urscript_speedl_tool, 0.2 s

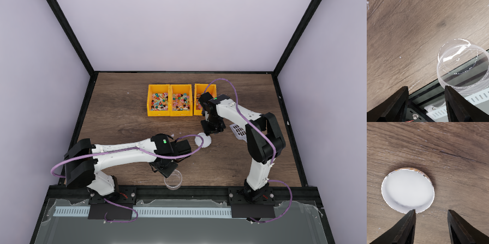R 138 883 451, 0 100 -2, 97 0 26, 36. L -85 851 264, -8 100 5, 77 9 -64, 42. Camera 953, 0 86 50, 100 0 0

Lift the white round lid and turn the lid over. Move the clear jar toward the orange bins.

speedl(in_tool([-0.017, 0.013, 0.108, 0.00, -0.02, 0.00]), a=5) # right
rq_move(151) # right
speedl(in_tool([-0.005, 0.040, 0.085, 0.00, 0.00, 0.01]), a=5) # left
rq_move(132) # left
